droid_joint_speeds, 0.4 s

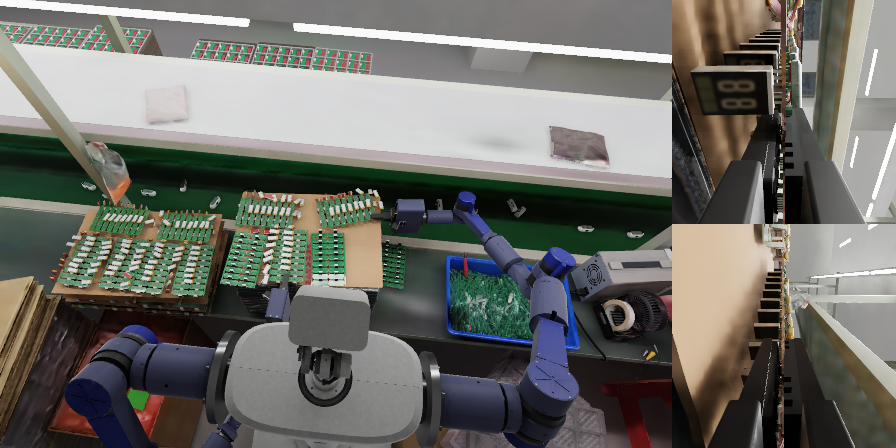R joints -27 69 13 -45 -17 -71 -16, 583 -104 286, -9 100 -3, -1 3 100, 2. L joints 131 113 -58 -106 151 22 155, 333 154 282, 100 -3 -3, 3 -1 100, 2. Camera -119 -12 1367, 52 3 -85, 10 -99 3

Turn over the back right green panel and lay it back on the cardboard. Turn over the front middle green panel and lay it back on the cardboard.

[0.18, -0.18, -0.14, -0.40, 0.16, 0.26, 0.75, 1.00, 0.10, 0.04, 0.20, -0.24, -0.20, -0.04, -0.22, 1.00]
